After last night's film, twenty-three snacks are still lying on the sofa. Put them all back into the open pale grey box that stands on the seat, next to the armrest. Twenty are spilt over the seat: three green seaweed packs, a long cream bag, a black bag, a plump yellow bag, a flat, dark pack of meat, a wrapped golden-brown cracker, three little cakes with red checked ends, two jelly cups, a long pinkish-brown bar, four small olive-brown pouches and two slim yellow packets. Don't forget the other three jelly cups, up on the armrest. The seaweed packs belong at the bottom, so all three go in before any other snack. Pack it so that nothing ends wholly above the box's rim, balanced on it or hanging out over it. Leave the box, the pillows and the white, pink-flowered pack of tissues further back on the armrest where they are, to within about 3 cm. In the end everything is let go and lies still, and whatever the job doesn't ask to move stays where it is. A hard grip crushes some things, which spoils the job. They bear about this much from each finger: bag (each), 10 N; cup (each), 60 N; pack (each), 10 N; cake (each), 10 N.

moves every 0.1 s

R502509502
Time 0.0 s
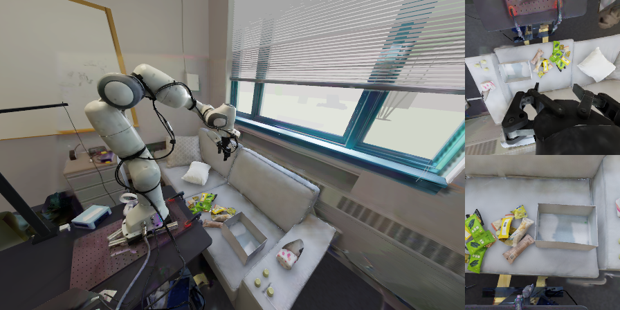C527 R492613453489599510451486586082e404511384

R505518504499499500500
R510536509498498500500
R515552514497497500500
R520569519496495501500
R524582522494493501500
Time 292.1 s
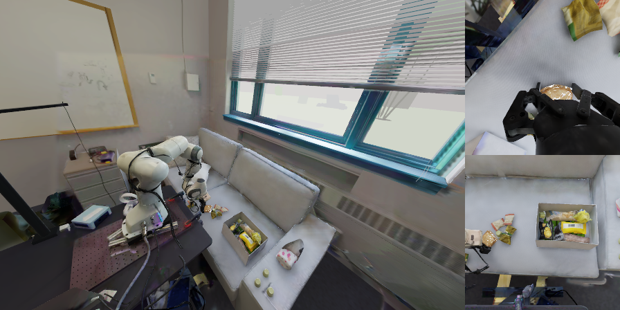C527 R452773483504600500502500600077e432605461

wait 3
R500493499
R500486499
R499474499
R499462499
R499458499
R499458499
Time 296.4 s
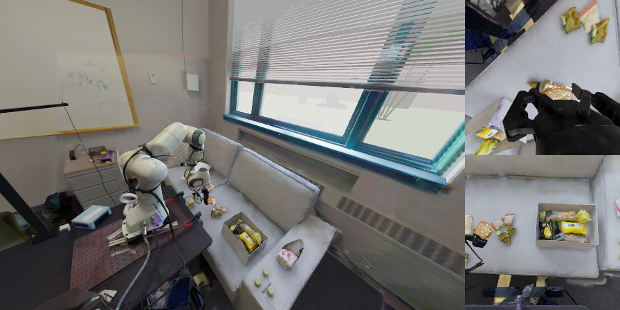C527 R463740477506600501495499600077e441575456

R555458425497485503500
R557472422498483503500
R557482423498482503500
R555487426499481503500
R555490430499480503500
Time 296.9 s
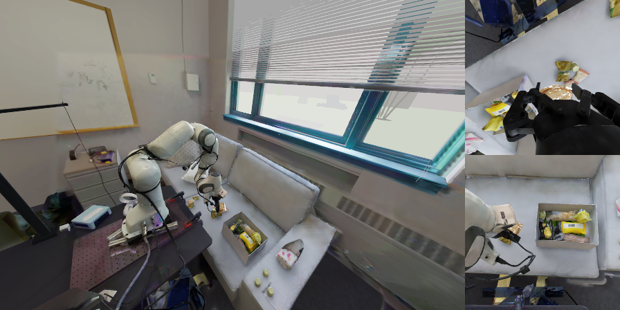C527 R485733452504600500477501597077e461566437

R555490432499480503500
R555491433498480503500
R557491435498481503500
R558492435498481503500
R558493437498483503500
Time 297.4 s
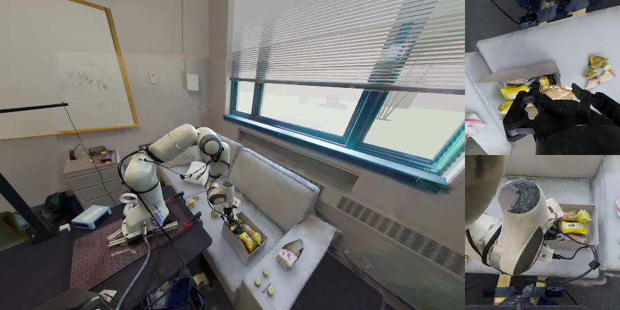C527 R511732423503600501453501588077e475566412

R557494438498484504500
R552499442498487504500
R548504448499488503500
R536521463500491503500
R525537475500493503500
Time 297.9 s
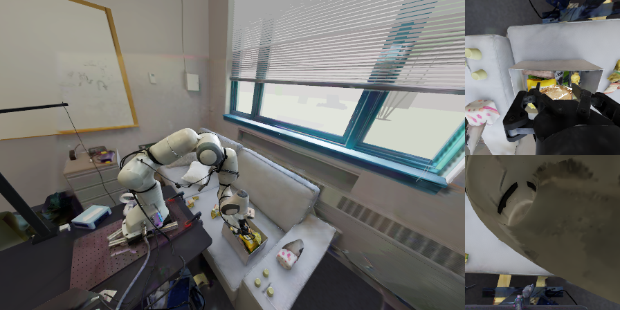C527 R530732401502600500441501581077e480569394

R512548489500496503500
R504553498499497503500
R500548503499498502500
R501541503
R503529502
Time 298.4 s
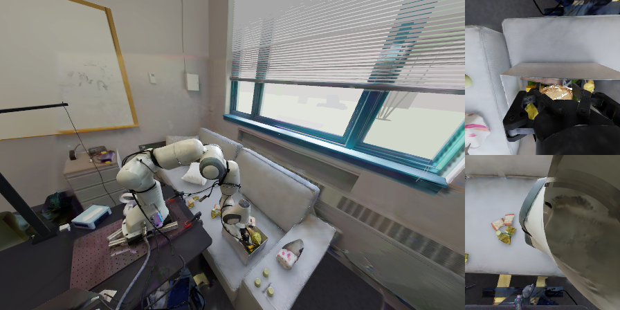C527 R531748399500600501440499580077e484583391

R504521501
R504512501
R503506501
R501502501
hold
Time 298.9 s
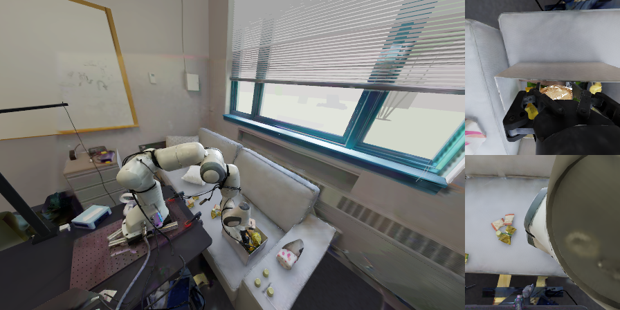C527 R532752399500600501440500580077e484588391

hold
hold
hold
R499500498
R499500497
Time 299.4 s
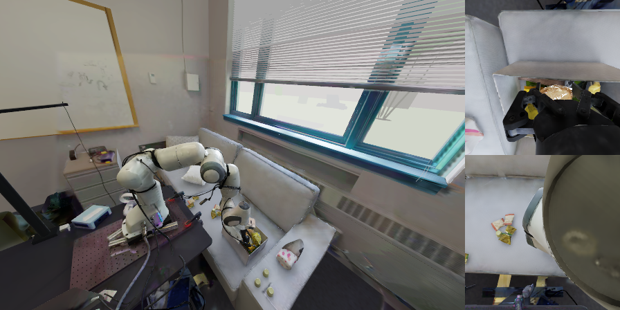C527 R532752400501600500438500579077e484588392

R499500497
R499500498
hold
hold
hold
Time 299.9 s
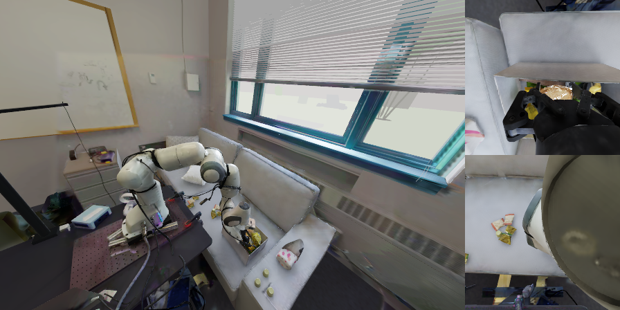C527 R532753399500600500439500579077e484588392

hold
hold
hold
R500499500500500500506
R500499500500500500506
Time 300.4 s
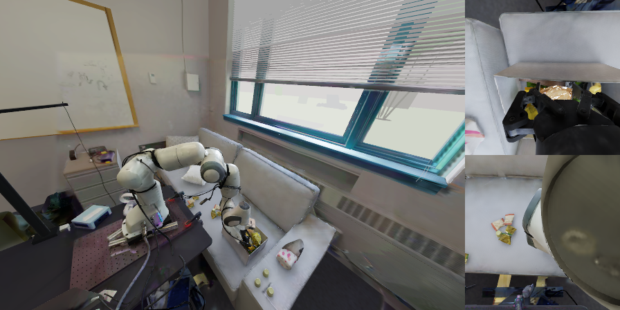C527 R532753399500600500439500579080e484588392

R500492500500500500505
R500485500
R500470501
R498457501
R492443512
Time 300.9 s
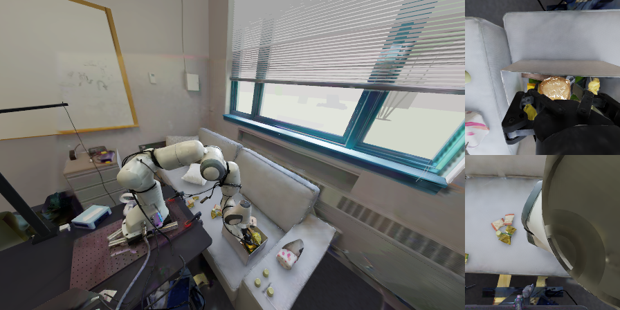C527 R535747400501600500439501579082e483584393

R486434522499500503500
R477436544498500504500
R471441561497500505500
R466448572497500506500
R465454574496500506500
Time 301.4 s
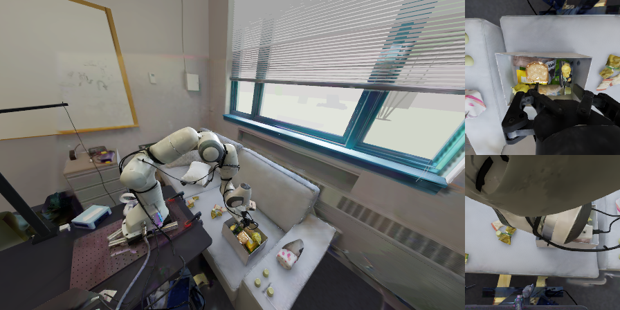C527 R530729419497600497438501578082e478567404

R469460566496501505500
R473464557496501504500
R478470544497502503500
R481474534498502503500
R485480522
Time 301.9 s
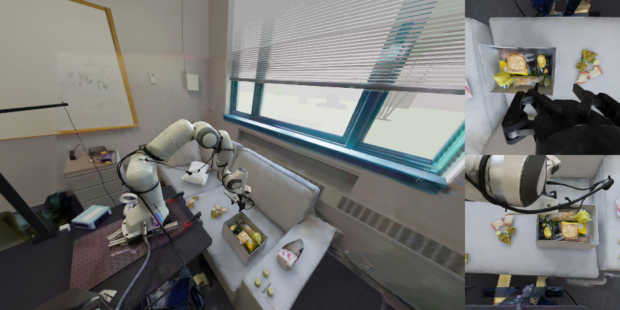C527 R523718442493599492438502578082e470559418

R488485515
R492490506
R493493501
R494495499
R494495498
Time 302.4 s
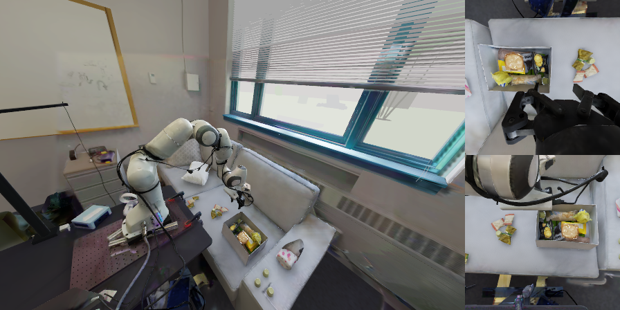C527 R523716445493599491438502578082e468557420

R494495499
R494495500
R494495500
R495495500
R496497500
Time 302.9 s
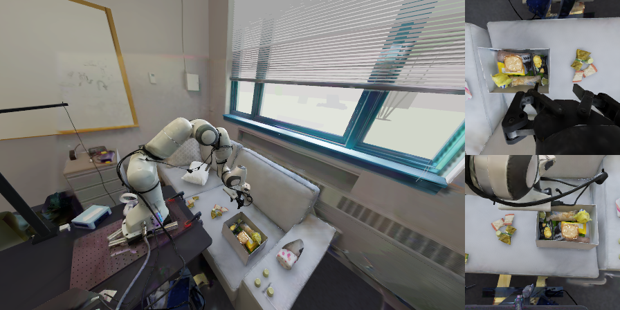C527 R521715445492599492440501580082e468556420

R498498499
hold
hold
hold
R502501500
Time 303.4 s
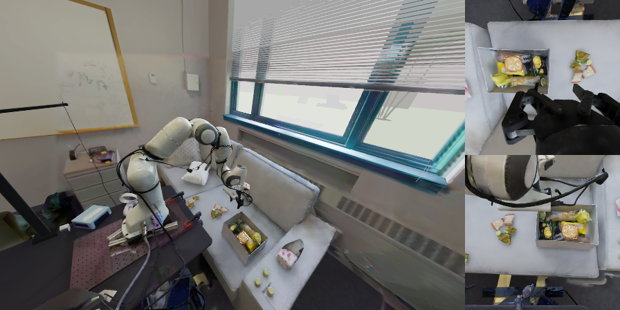C527 R521715445492599492439501579082e467555420

R502501500
R502501500
R502501500
R501501500
R501501500
R501501501
R501501501
R501501501
R501501501
R501501501
R501501501
R496507507500502500487
R491512514500505499487
R479523527500512499489
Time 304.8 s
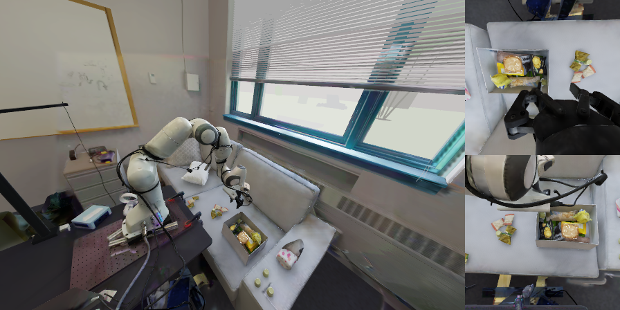C527 R519715445491599492440501580070e467556421

R470533540499519497500
R461544553498529496500
R456551560497536495500
R456555562497542494500
R458556561496544493500
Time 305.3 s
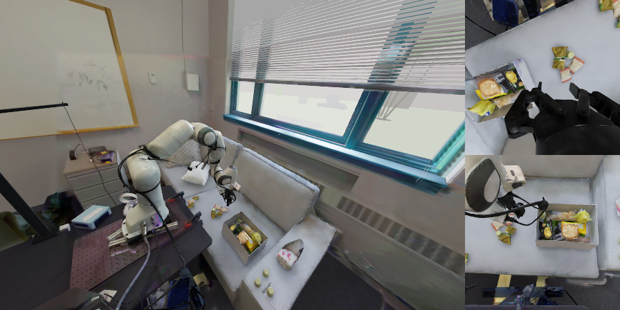C527 R504727463490599494470502595069e462564434

R460557559496544493500
R462558559496543492500
R468560552497536493500
R473563545498528494500
R484562530499518495500
